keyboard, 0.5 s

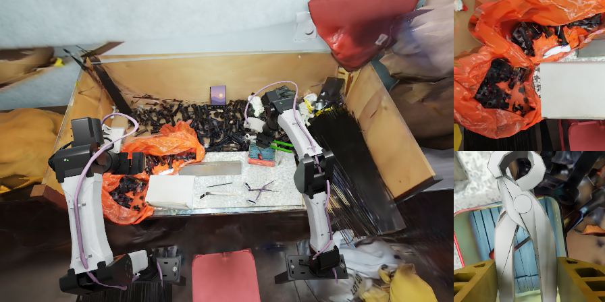R 146 867 568, -23 97 9, 29 -2 96, 37. L -315 662 351, -2 89 46, 100 2 1, 94. Camera 972, 0 86 51, 100 0 0

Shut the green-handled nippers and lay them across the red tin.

R> a5 f19 w4 q3 x37
